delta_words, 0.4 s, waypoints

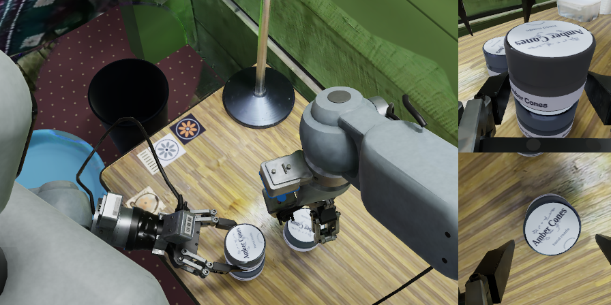R 130 880 321, 0 100 0, -31 0 95, 77. L 24 889 271, 96 27 -10, -10 0 -99, 62. Camera 960, 0 89 45, 100 0 0

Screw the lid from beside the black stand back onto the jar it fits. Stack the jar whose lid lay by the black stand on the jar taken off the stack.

R down 22 tipaway 0 open 1 L right 2 down 2 tipaway 0 close 11
